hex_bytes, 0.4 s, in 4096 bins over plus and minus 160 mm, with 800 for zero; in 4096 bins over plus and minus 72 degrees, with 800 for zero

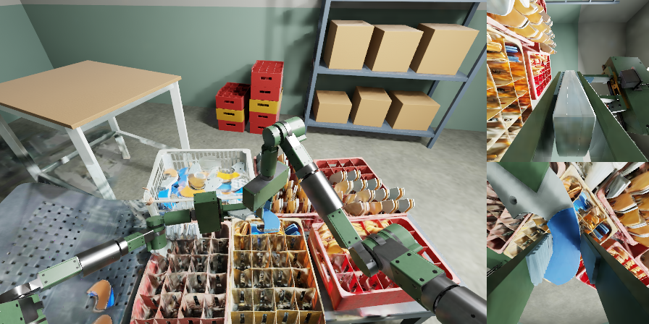R 62 580 487, -1 100 4, 69 -2 72, 35. L -7 600 512, 98 0 17, 0 -100 0, 12. Base. Camera 908, 0 62 79, 100 1 0

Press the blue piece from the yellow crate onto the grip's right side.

7F88137F48057FA7F9726800800800800800800FFF800800800
